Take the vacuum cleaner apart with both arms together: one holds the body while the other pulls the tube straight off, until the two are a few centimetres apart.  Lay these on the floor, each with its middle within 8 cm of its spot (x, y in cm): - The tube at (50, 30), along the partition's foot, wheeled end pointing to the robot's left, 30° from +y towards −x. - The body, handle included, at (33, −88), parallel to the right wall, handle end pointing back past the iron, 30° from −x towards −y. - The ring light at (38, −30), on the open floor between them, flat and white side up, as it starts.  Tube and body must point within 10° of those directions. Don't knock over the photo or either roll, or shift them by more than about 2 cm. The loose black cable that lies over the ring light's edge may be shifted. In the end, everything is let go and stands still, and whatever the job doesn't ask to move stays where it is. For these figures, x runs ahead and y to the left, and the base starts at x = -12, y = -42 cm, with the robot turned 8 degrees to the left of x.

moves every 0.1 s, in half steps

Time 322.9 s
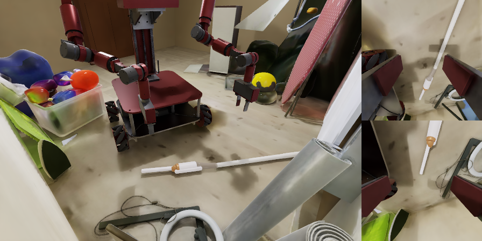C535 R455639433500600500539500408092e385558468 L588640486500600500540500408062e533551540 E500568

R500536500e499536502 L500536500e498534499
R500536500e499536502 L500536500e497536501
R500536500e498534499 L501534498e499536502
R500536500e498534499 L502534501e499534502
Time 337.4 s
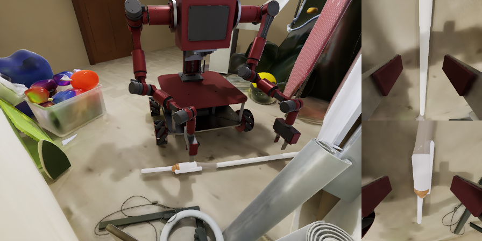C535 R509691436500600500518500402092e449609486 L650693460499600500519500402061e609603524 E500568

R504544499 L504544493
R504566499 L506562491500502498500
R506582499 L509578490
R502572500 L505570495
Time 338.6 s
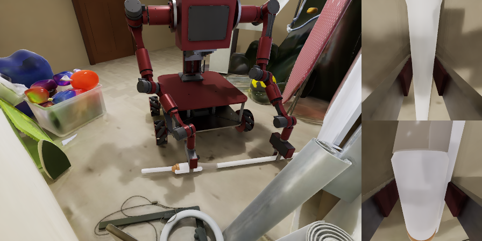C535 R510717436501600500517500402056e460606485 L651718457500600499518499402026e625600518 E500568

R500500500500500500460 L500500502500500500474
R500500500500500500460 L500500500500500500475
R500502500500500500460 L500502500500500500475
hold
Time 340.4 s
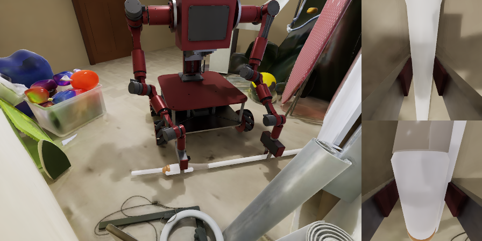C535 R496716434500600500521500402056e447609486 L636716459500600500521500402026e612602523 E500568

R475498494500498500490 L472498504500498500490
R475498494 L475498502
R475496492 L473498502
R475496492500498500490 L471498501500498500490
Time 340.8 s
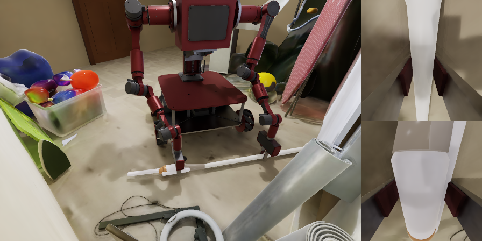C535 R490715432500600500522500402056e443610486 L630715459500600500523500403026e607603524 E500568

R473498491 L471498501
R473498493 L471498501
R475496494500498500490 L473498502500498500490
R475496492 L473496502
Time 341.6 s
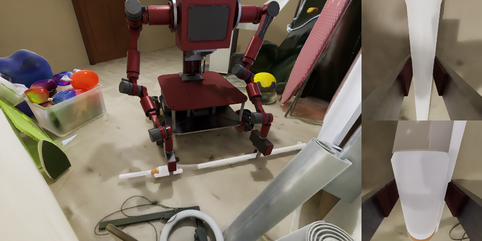C535 R479714429500600500525500403056e434610486 L619714460500600500525500403026e599602526 E500568

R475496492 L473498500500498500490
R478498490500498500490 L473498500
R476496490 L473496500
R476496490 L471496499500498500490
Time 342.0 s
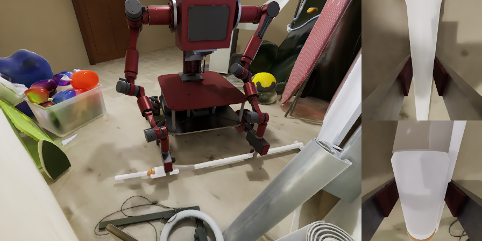C535 R474713427500600500526500403056e431610485 L613713460500600500526500404026e596601527 E500568

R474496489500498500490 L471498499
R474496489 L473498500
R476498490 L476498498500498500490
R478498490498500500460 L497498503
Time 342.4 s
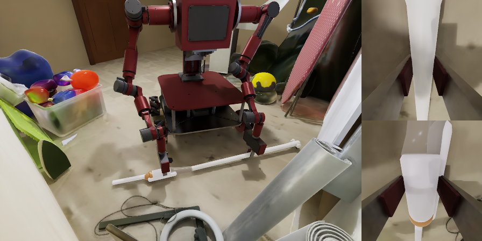C535 R470711424501600500528500404048e428610484 L609713460501600500528500404026e593601527 E500568

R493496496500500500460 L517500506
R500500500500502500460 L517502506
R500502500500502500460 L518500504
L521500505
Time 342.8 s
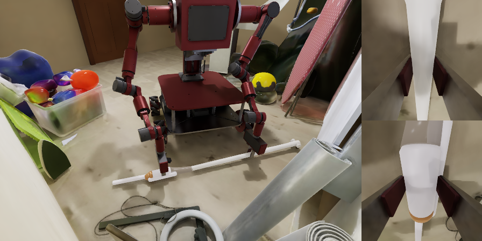C535 R470711424502600500528499404047e427610485 L610713461499600500528500404026e593601528 E500568

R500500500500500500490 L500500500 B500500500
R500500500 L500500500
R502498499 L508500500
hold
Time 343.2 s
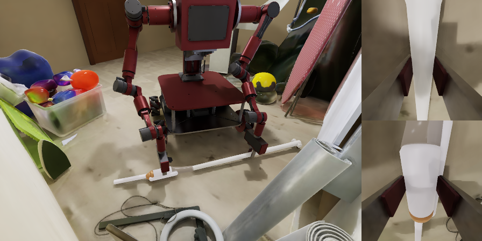C535 R471711425502600500528500404047e427610485 L611713461499600500528500404026e594601528 E500568

hold
hold
R500500500500500500532
R500500500500500500532
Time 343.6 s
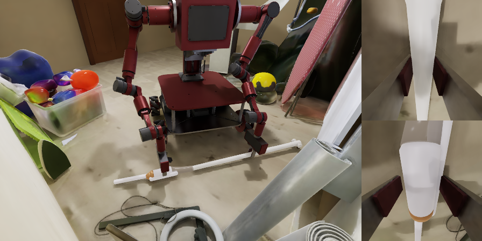C535 R470711425501600500528500404068e427610485 L611713461500600500528500404026e594601528 E500568

R500500500500500500520
hold
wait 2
R504510501
R508518502
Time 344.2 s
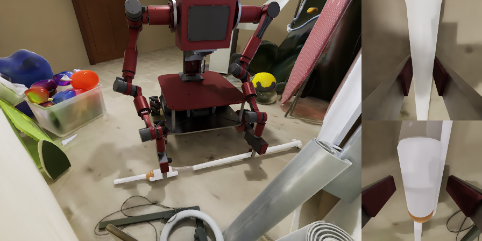C535 R471712425501600500527499404078e428610485 L611713461500600500528500404026e594601528 E500568

R510520502
R510520502
R512522503
R512522501500502500500
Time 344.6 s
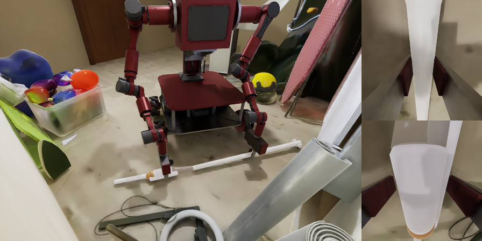C535 R473716425501600500527499404078e431609484 L611713461500600500528500404026e594601528 E500568

R506512499500502500460
R502502500500500500460
R500500500500500500460
R502500500500500500460
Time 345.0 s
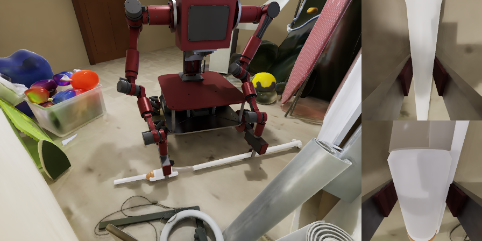C535 R473717425501600500527500404056e433609484 L611713461500600500528500404026e594601528 E500568

R500500500500500500460
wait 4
R492494498 L490500498
R484486496 L482500496
R479482493 L481500495
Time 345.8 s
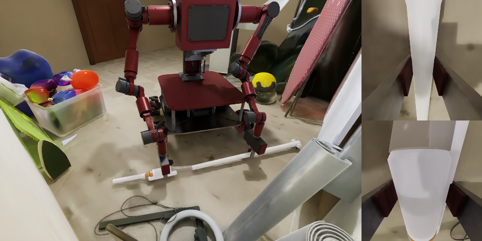C535 R471716425501600500527500404056e430609484 L609713461500600500528500404026e593601527 E500568

R479480493 L481500495
R481482495 L481500493
R489490495 L500500500
R497498497 L521500505
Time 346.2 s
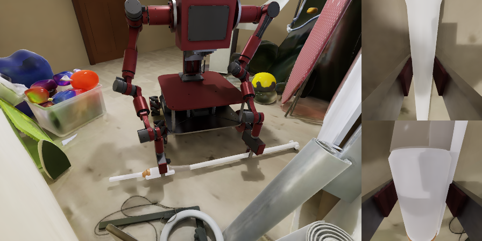C535 R469713424501600500527500404056e427609485 L607713459499600499528500404026e592600527 E500568

L519502507
L519502507
R496500499 L525500508
R496500499 L521500505
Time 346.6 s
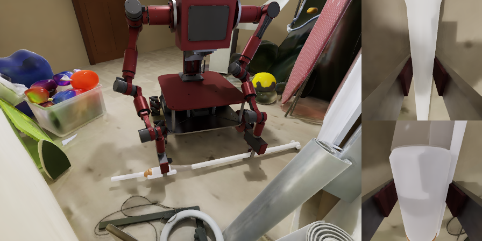C535 R471712424503600500528499404056e427609485 L609712460498600499528499404026e593601528 E500568

R494502499 L519502505
R492502498 L518500504
R490502498 L517500506
R490500498 L516502504
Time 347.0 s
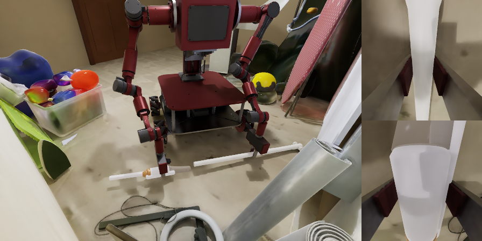C535 R467713424501600500527500404056e427609485 L615713461500600499527499404026e594602528 E500568

R496500499 L510502502
L506500501
L505500503
L506500501
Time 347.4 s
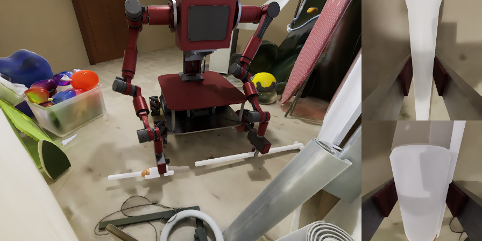C535 R467713424500600500527500404056e426609485 L616713461500600499526499404026e595602528 E500568

L505502503
R500490500 L511492505
R500482500 L518482504
R498488500 L511488505
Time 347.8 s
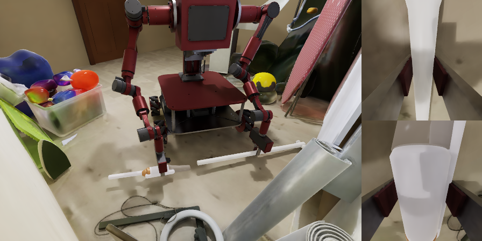C535 R468711424501600500527500404056e426609485 L619711462501600500526499404026e595603529 E500568

R498486501 L507486504
R500478502 L509480504
R500476500 L509478504
R498478500 L509476504
